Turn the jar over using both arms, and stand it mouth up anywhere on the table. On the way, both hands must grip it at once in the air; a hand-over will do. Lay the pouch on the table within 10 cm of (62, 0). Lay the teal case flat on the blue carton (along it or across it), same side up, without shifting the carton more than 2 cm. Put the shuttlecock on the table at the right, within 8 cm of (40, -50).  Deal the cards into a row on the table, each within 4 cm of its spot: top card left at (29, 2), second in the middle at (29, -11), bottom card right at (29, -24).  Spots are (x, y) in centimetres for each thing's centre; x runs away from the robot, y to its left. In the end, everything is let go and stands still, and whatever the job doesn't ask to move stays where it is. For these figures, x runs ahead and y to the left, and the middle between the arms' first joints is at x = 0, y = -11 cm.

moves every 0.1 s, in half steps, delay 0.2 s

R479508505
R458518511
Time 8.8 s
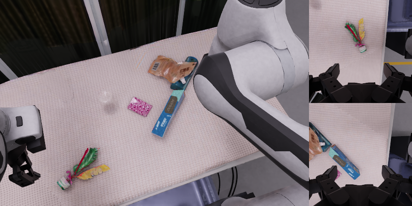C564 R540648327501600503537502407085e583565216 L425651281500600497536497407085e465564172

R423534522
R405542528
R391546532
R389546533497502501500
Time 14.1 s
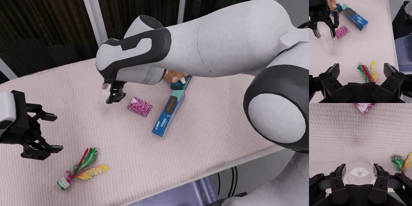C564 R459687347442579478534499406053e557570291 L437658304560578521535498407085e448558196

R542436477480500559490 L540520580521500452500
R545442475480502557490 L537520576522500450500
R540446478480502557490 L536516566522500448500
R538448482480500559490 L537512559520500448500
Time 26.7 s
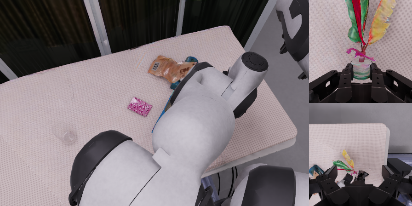C564 R598644349500600500535500406085e545561242 L565713340499600500597501476027e497593257

L504528501
L504514501
L504506501
L502502501
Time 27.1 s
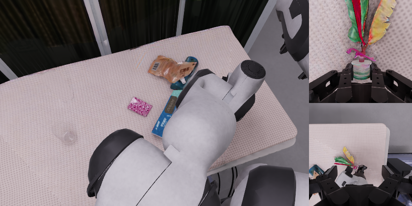C564 R598644349500600500535500406085e545561242 L565719340499600500597501478027e499598259

hold
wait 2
L501502498498500499531
L501500498498500499531
L500498500500500500531
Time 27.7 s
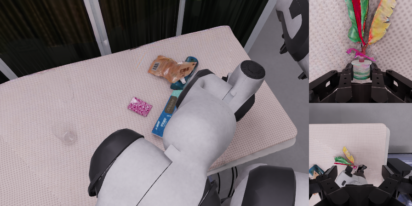C564 R598644349500600500535500406085e545561242 L565720340499600500598501478027e500599259

L502498501500500500522
L500474500500500500513
L500448500
L485420501494530498478
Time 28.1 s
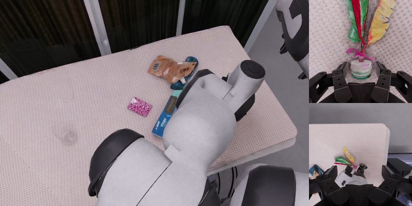C564 R598644349500600500535500406085e545561242 L565719340499600500598501478056e499598259

L470414500488560498478
L425438510484574497482
L393460516484580497491
L371486517484576497500
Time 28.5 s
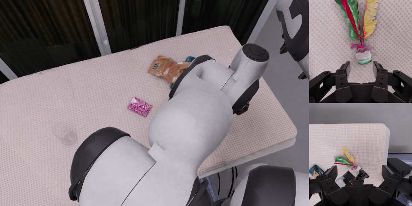C564 R598644349500600500535500406085e545561242 L559703341499600493583497444036e492591259

L369494516484570497500
L373498517486572497500
L373498517486576497500
L371498517486576497500
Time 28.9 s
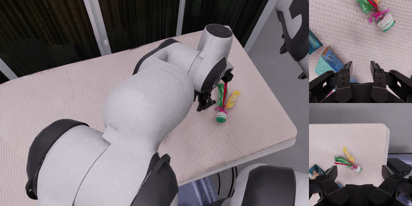C564 R598644349500600500535500406085e545561242 L535701345496599484546488412036e481587262

L369498516484576497500
L369502518486576497500
L371504518486574497500
L385526515486578497500
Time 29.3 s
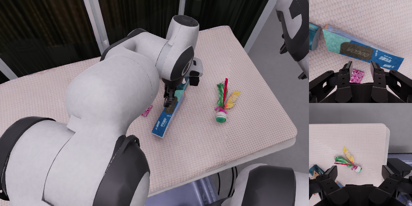C564 R598644349500600500535500406085e545561242 L504701349486596478484476404036e470586265

L398544513484584499500
L440564509486574497500
L470568507488562498500
L492546504494536498500
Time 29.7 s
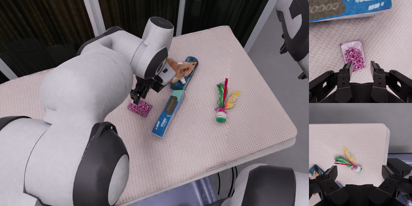C564 R598644349500600500535500406085e545561242 L482709352475594478434467433036e464588268

L497526501500512500500
L499506502
hold
hold
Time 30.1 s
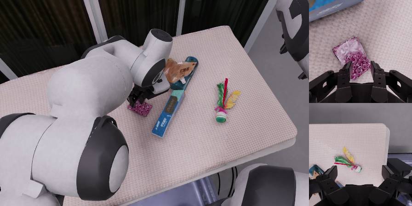C564 R598644349500600500535500406085e545561242 L482716352473594480424466445036e463591271

hold
hold
L498506499
L497514501
L496518499
